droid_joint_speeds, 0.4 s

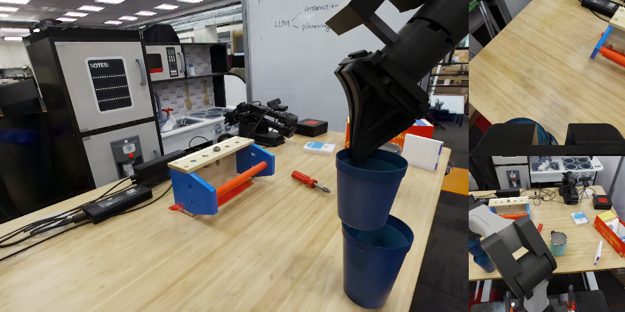R joints 36 90 70 -29 -2 4, 316 243 216, 51 41 -75, 57 -82 -7, 4. Camera 238 587 342, 61 -71 -36, -77 -64 -5

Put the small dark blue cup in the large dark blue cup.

[0.00, -0.15, -0.17, 0.03, 0.02, 0.01, 1.00]
